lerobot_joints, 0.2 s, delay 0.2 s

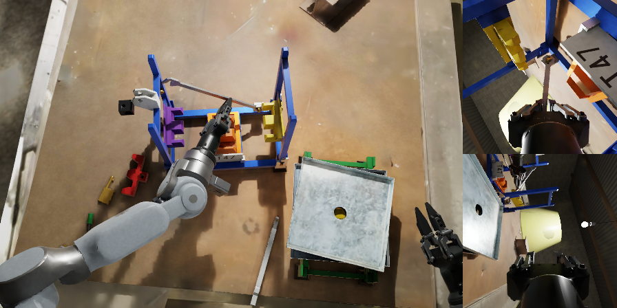R joints -141 27 57 117 -37 10 38, 376 -330 234, 91 41 0, 4 -10 99, 41. L joints 38 -48 35 -94 69 31 16, 645 105 122, 94 -26 -23, -6 54 -84, 13. Camera 156 56 1149, 32 3 -95, 8 -100 0
{"right_j1.pos": -141.3, "right_j2.pos": 26.8, "right_j3.pos": 56.5, "right_j4.pos": 116.9, "right_j5.pos": -36.6, "right_j6.pos": 9.8, "right_j7.pos": 38.1, "right_grip.pos": 40, "left_j1.pos": 37.7, "left_j2.pos": -47.7, "left_j3.pos": 34.7, "left_j4.pos": -93.9, "left_j5.pos": 68.7, "left_j6.pos": 31.5, "left_j7.pos": 15.6, "left_grip.pos": 13}

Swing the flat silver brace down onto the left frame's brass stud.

{"right_j1.pos": -141.3, "right_j2.pos": 26.8, "right_j3.pos": 56.5, "right_j4.pos": 116.9, "right_j5.pos": -36.6, "right_j6.pos": 9.8, "right_j7.pos": 38.1, "right_grip.pos": 40, "left_j1.pos": 42.6, "left_j2.pos": -49.6, "left_j3.pos": 28.4, "left_j4.pos": -93.5, "left_j5.pos": 71.6, "left_j6.pos": 29.4, "left_j7.pos": 15.5, "left_grip.pos": 0}
